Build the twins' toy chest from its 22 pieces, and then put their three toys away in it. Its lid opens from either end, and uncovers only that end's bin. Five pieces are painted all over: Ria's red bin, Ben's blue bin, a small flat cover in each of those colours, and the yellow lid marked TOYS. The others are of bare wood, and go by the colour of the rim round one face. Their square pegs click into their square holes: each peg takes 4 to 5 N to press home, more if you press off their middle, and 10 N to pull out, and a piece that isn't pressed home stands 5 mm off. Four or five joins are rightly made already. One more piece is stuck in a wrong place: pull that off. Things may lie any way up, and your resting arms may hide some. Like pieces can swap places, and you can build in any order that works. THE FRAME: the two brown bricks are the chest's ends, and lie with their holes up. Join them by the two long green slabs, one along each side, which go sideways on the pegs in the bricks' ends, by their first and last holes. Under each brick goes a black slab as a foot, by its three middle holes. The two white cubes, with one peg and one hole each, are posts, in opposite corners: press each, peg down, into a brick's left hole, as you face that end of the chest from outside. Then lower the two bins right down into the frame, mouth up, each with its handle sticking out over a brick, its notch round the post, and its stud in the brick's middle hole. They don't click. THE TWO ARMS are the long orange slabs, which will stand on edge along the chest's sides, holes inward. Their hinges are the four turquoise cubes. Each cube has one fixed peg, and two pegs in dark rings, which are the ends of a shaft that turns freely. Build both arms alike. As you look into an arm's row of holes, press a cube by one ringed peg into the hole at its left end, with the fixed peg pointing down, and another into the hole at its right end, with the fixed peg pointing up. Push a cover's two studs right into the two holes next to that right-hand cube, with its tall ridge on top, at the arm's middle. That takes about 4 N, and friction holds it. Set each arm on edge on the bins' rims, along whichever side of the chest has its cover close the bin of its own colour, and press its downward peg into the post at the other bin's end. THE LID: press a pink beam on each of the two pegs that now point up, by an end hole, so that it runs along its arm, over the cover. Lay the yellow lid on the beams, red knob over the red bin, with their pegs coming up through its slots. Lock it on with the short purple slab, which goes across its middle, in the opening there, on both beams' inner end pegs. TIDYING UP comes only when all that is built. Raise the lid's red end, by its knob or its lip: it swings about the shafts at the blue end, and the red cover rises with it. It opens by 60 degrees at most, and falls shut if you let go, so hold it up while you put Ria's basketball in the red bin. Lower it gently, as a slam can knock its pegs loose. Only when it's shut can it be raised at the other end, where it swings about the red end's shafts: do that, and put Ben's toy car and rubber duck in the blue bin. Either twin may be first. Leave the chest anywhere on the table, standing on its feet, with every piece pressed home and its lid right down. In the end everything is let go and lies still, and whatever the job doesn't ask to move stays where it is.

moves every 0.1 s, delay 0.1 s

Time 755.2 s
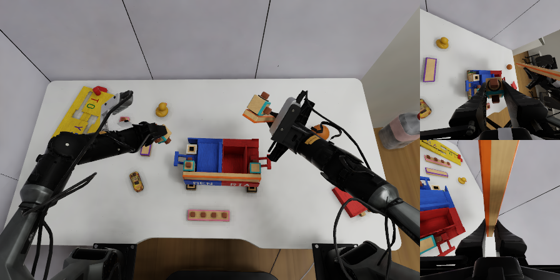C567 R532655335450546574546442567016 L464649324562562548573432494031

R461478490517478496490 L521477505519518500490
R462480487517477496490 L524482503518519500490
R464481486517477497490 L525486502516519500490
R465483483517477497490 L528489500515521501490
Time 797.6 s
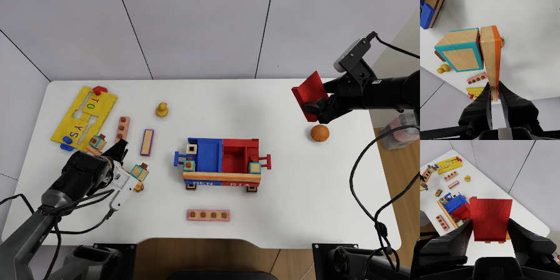C567 R555638336449575543570507571072 L425682310486592536446523419015

R476472502505497508490 L497500508511499499490
R475472499504497508490 L502498509511500497490
R472470497503496509490 L506496510511500495490
R467464497504495510490 L510495512513500494490
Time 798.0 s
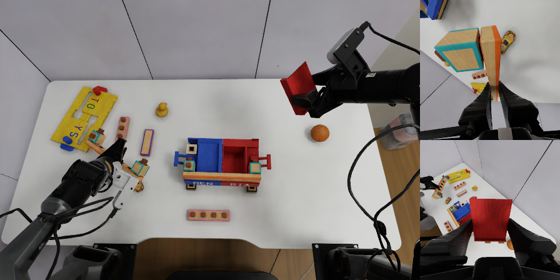C567 R546631337441568543566510574072 L426682314489587548448536422015

R475472497504496508490 L507495508510500496490
R474474494502495508490 L510494508510501495490
R471473491502495509490 L515492508510503493490
R466467489502494510490 L519490509512503491490
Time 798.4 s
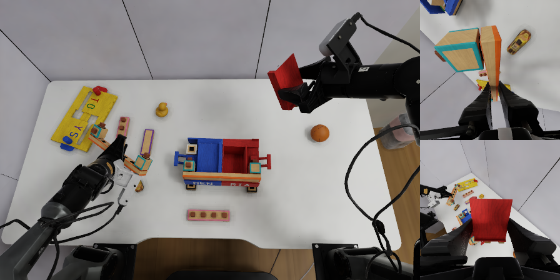C567 R537624336433562542561514578072 L428681318493582557452548426015

R474474490501495508490 L515492506509503494490
R474475488501495508490 L517491505508503493490
R471476484499494509490 L520489506509504492490
R466474481499493510490 L524487507510504490490
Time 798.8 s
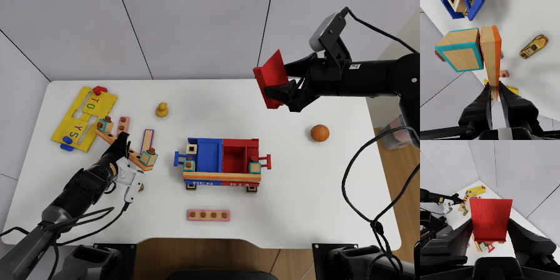C567 R527617332426555538556520581072 L433678321501576565456559432015

R475478485499495508490 L518490504508504492490
R476479482498494507490 L519489503508504492490
R473479479498494508490 L522487502508505491490
R468478474497492509490 L527485502509505489490
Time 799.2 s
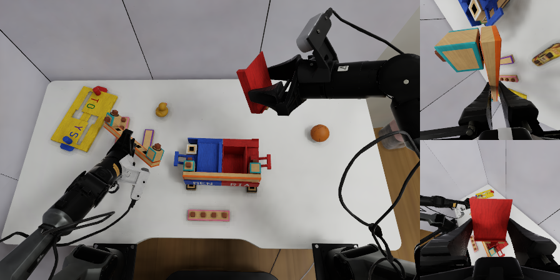C567 R518612327419550531548527583072 L440675323510569572460569439015

R477482479498494507490 L520488501507504492490
R477483478497495507490 L523486500507505490490
R475485475496496507490 L527484499507506488490
R474485474496496507490 L528483498508507488490
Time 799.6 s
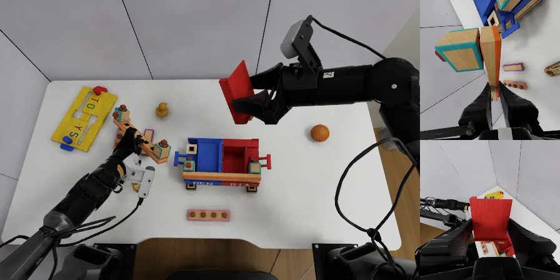C567 R509610319414547521540535585072 L447671325520562576466577446015

R478490476497499507490 L533479496508508485490
R482496479497501507490 L536476494508509483490
R488497485498502506490 L529480494506507486490
R494494492500502504490 L530478492505508485490
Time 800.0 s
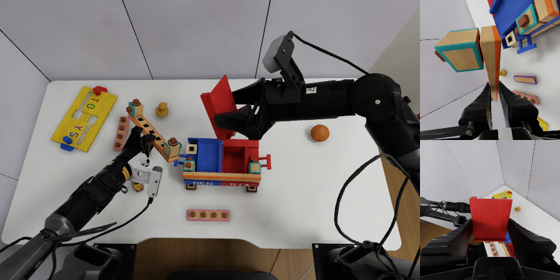C567 R501610311411543516536542583072 L457665325534551579476586455015

R499491497501502503490 L533476489505510485490
R501490498502501502490 L529480489505509487490
R502490498502501502490 L530478486505510486490
R502491498 L531476484504510484490
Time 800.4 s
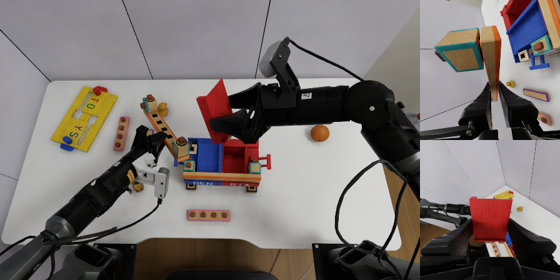C567 R500611310411542517536544582072 L466658323547541578485591461015

R502491498 L526478485503509486490
R502491498 L527476482503510486490
R502491498 L529475479503512485490
R502491498 L525479481502511487490
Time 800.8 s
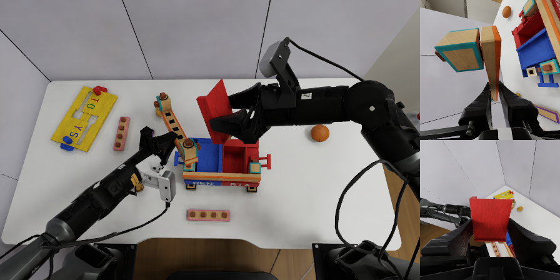C567 R500610310411542517536544583072 L475652320560530574497594465015

R502492498 L526477478502512486490
R501494499 L527475474501513485490
R500497500 L523478477501511488490
R500498500 L522477474500512487490
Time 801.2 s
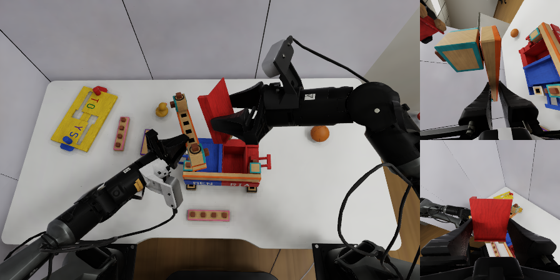C567 R500609310410541518536543583072 L483645314571519567507594466015

R500497500 L523475472500514486490
R500498500 L520477475500512488490
R500498500 L520475471500513487490
R500498500 L520473468500514486490
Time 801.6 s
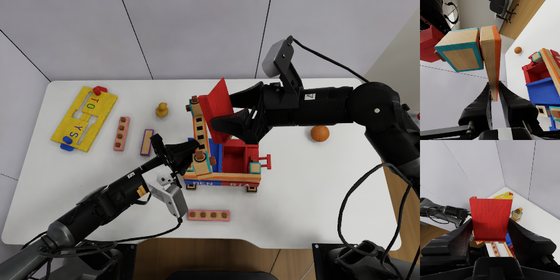C567 R500609310410541518536543583072 L490639307581510558515592463015

R500498500 L516476473500512488490
R500498500 L515474470499514487490
R500498500 L514475469498514487490
R500498500 L513476470499513488490
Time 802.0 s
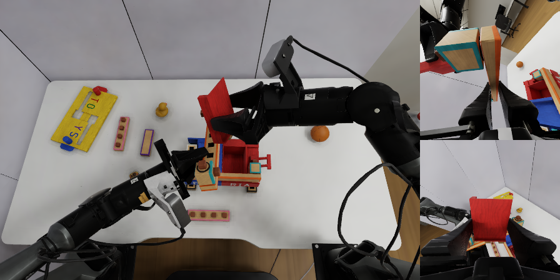C567 R500609310410541518536543583072 L495633300588500548522589459015

L510477472500512490490
L508480475500511491490
L506481478499510492490
L506483480500509493490
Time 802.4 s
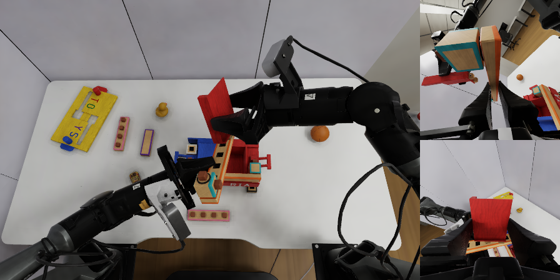C567 R500609310410541518536543583072 L499627292592492538526585454015

L504486484500507495490
L503487486501506495490
L502488487501506495490
L502487486501506495490
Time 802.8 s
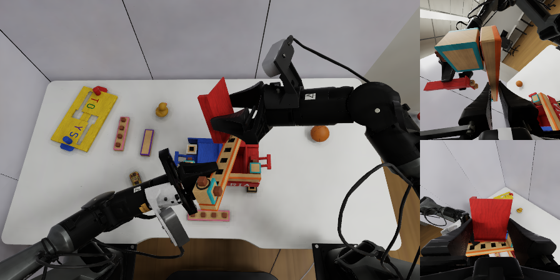C567 R500609310410540518536543583072 L500625289594489533527583452015

L503488486500506496490
L503489486500506496490
L502489488501505496490
L501490490502504497490
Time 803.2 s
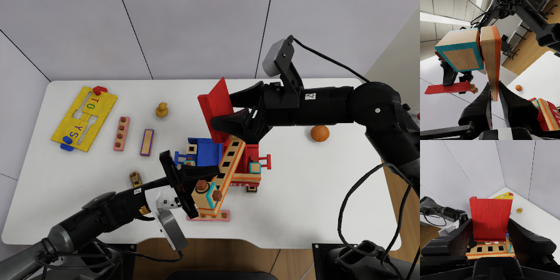C567 R500608310410540518536543583072 L501623286595486529527582449015

L500492492502503498490
L500493494501502498490
L500493494
L500493495
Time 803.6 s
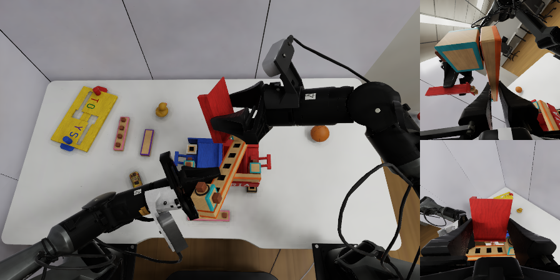C567 R500608310410540518536543583072 L501623286595486527527582449015

L500493495
L500493496
L499493496
L499493496
L499493496
L499493496
L499493496
L500493496
L500494497
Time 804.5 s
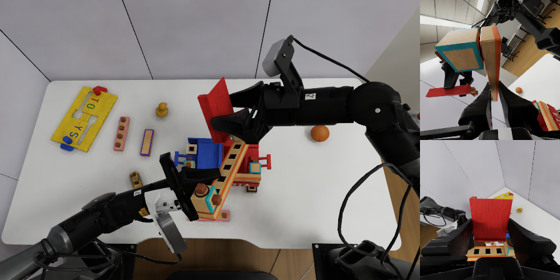C567 R500608310410540518536543583072 L501622285595485527527582449015

L500495498
L500495499
L500495499
L499495499
L499496498
L499496499
L500496499
L500496498
L500496498
L499496499
L499496499
R499502500499498501490 L499496499
R498504500498497502490 L500496498
R499508498499497502490 L500496498
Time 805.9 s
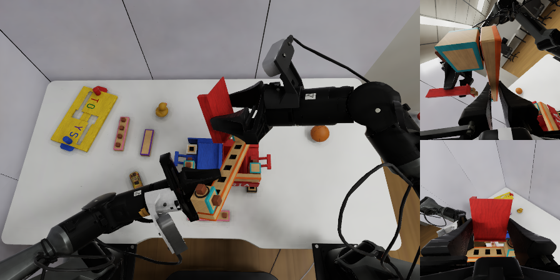C567 R500608310410539517535543583072 L502622285595485526527582449015

R501515495 L500496499
R503520494 L499496499
R504519493 L499496499
R505516495 L500496499
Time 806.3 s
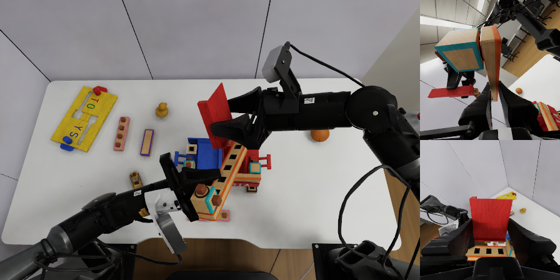C567 R500611308409538515532545584072 L502622285595485526527582449015

R504514495 L500496498
R504513496 L500496498
R503512497 L499497499
R502511496 L499497499
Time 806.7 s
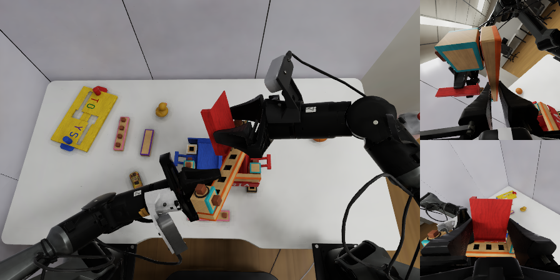C567 R501614306409538515532545584072 L502622285595485526527582449015

R502511496 L500497499
R502511496 L500497498
R502511496 L500497499
R501509498 L500497499
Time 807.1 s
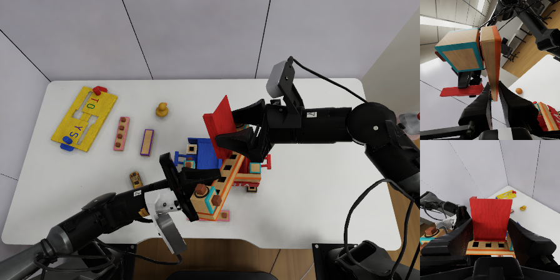C567 R502616305409538516533544583072 L502622285595485526527582449015

R501507499 L500497499
R500506499 L500497499
R500505499 L499497499
R501506499 L500497499
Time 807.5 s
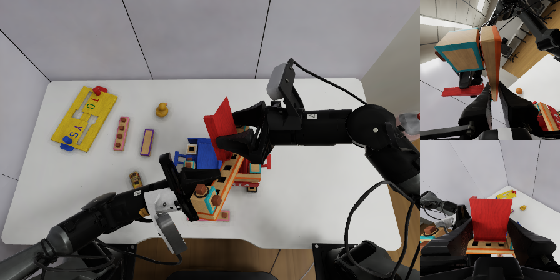C567 R502616304409538516533544584072 L502622284595484526527582449015

R500506499 L500497499
R500506499 L500498499
R500506499 L500498499
R500506499 L500498499
R500506499 L500498499
R500504499 L500498499
R500503499 L500498499
R500501500
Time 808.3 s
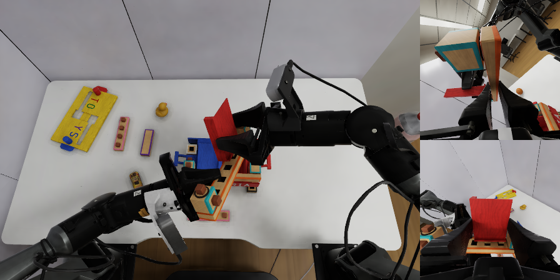C567 R502617304409538515533544583072 L502622284595484526527582449015

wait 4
R500498500499500499490
R500496500
R501497500
R501499499
R500501498
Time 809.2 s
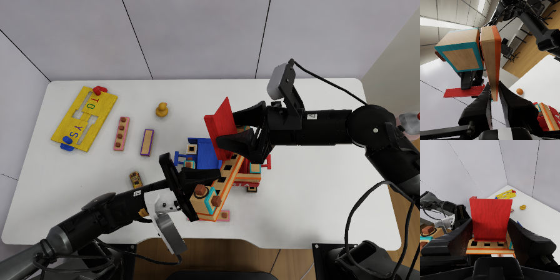C567 R502616305409538516533545583072 L502621284595484526528582450015

R501501498
hold
hold
hold
R500501498
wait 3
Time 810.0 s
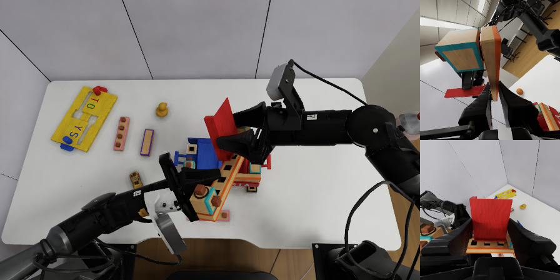C567 R502617304409539516533545583072 L502621284595484526528582450015

hold
hold
R498499499
hold
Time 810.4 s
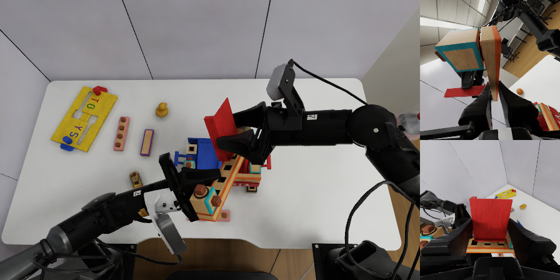C567 R502617304409539515533545583072 L502621284595484526528582450015

hold
R500501501
R500502501
R500502500
R501503500
R501504500
R501504499
R501505499
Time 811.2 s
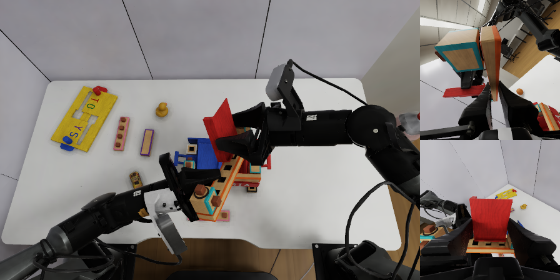C567 R502616304409539515533545583072 L502621284595484526528582450015

R501505498
R501504499
R501503499
R501503500
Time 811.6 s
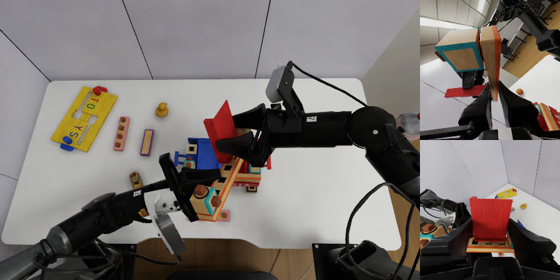C567 R502617303409539515533545583072 L502621284595484526528582449015

R501503500
R500503500
R500503500
R500503500
R500503500
R501503500
R500503500
R500502500
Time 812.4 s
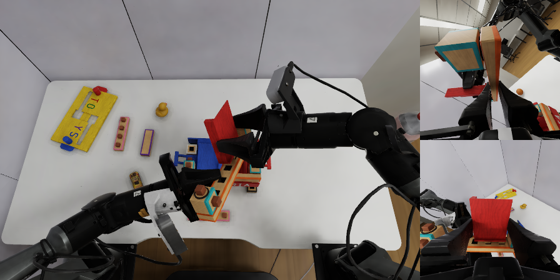C567 R502617303409539515533544583072 L502621284595484526528582449015

R500502500
R500502500
R500502500
R500502500
R500502500
R500502500
R500502500
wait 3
R500500501
R499499501
R500498501
R501497502
R501497502
R501497502
R501497503
R501497503
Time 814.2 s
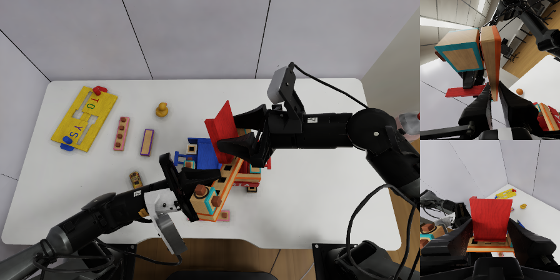C567 R502617303409539515533545583072 L502621284595484526527582449015

R501497503
R501497503
R501496503
R502496503
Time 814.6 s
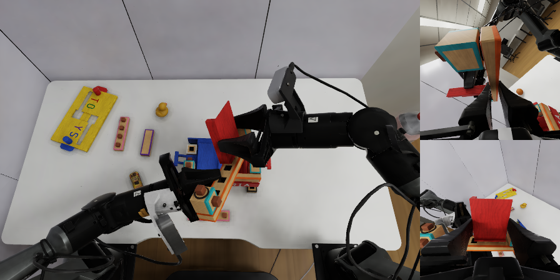C567 R503618303409539515533546583072 L502621284595484526528582450015

R503496503
R503496503
R502496502
R501497502
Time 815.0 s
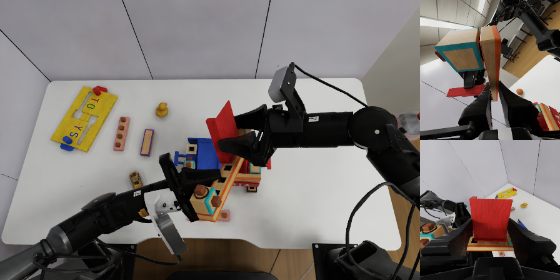C567 R503618303409539515533547582072 L502621284595484526528582450015

R501498501
R500499500
R499499499
R499500499
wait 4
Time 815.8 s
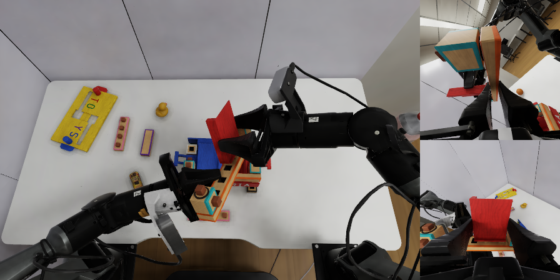C567 R503618303409539515533546582072 L502621284595484526528582450015

R500504497501498498490 L499497500501500499490
R500508494500498498490 L498493501502500498490
R500512491499497497490 L497490500503500497490
R499515489498496496490 L497487500503500496490
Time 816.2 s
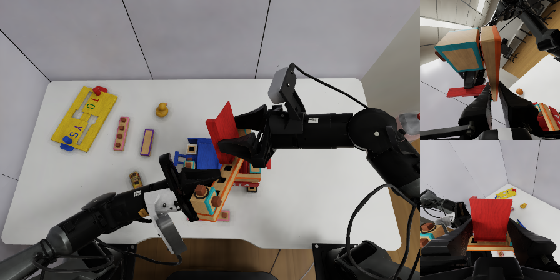C567 R503618303409539515533545583072 L502621284595484526527582450015

R499520486496494495490 L496479500505499493490
R499526482494492494490 L494471501506499491490
R499531478492490492490 L493464502507498489490
R498533476490489491490 L492457502509498487490
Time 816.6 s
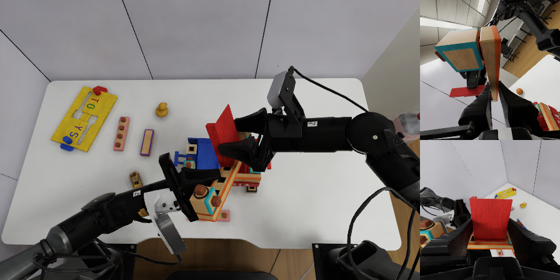C567 R503619302409539515533544583072 L501621284595484526527582450015

R498534475490489491490 L492455502510498486490
R498534474489489491490 L492453502511498486490
R498533475489489491490 L492454502511498486490
R498533475490489492490 L492454502510498486490
R499527478491490493490 L493460501509499488490
R499522482493492494490 L494467501508499490490
R499517485494494495490 L495473500506499492490
R500513489496495497490 L496479500505499493490
R499516488495495496490 L496478500505499493490
R500512491496496497490 L497483500504500495490
R500509493497497498490 L498487500503500496490
R500507495498498498490 L498490500502500497490
R500507495498498498490 L498490500502500497490
R500505496498499499490 L499492500502500497490
R501503498499500499490 L499495499501500498490
R501501500500500500490 L500498499501500499490
R501499501500501501490 L500501499500500500490
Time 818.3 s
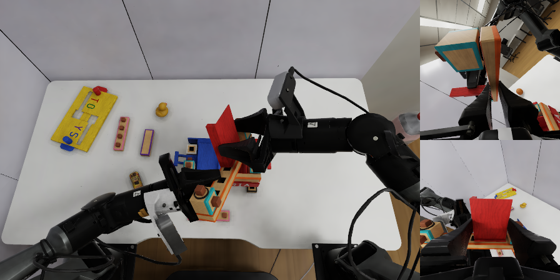C567 R503620302409539515533544584072 L501621284595484526527582450015

R501499501 L500502499
hold
hold
hold
hold
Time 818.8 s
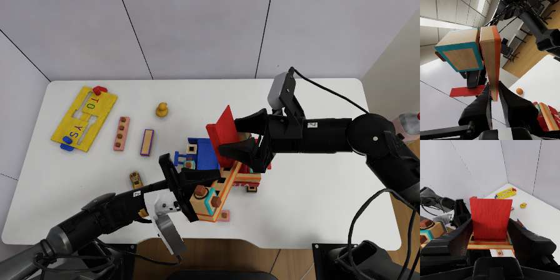C567 R503620302409539515533544584072 L501622284595484526527582450015

R501499500500500500514
R500499500500500500511
R500499500500500500509
hold
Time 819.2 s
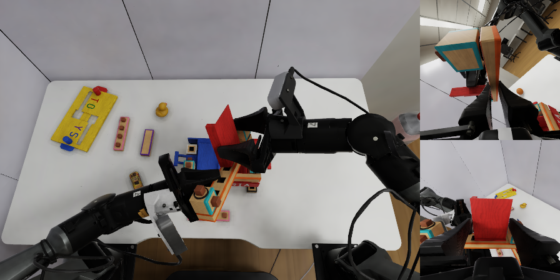C567 R503620302409539515533544584082 L501622284595484526528582450015

hold
hold
R514494497 L501497510495498500490
R528488494 L502495521490495499490
R525488494 L502495519490495499490
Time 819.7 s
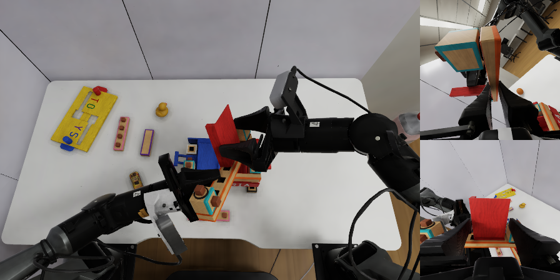C567 R505619303410539517534544583082 L501621285595483527529581449015

R524499491497503495500 L502497529485492500490
R526508492495507490500 L502497538481490499490
R529518495493511486500 L502497545477488498490
R529526497491513484500 L500497547476487497490
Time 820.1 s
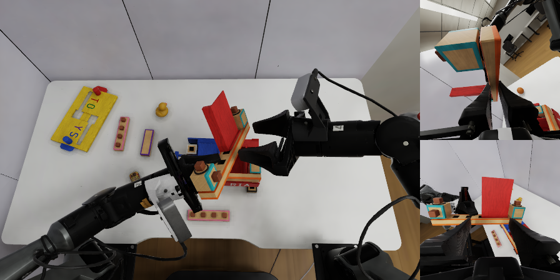C567 R514619300413546518540545580082 L502618293592484536536572441015

R529531498491515484500 L499498546476488496490
R529534499491516484500 L498498544476488496490
R530535499492517484500 L497499542476488495490
R531534500493517485500 L496500540476489494490
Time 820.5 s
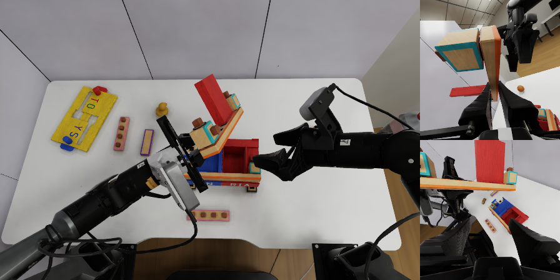C567 R524629298427563525560543567082 L501616307585489551548554431015

R522522502496513490500 L497502529482492496490
R522521503498512491500 L497503526483492496490
R524523502498513490500 L497502527482492496490
R521520502499512492500 L497502524485493496490
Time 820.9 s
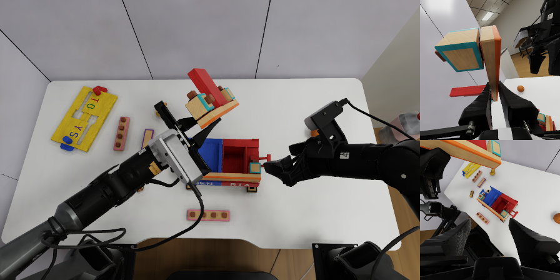C567 R532639297440575529575538555082 L499615316579495561558537428015

R524521502499512491500 L497503524484493495490
R526523502499513491500 L496504525483492495490
R523520502500512492500 L497503522485493495490
R525523501500512491500 L496504524483492494490
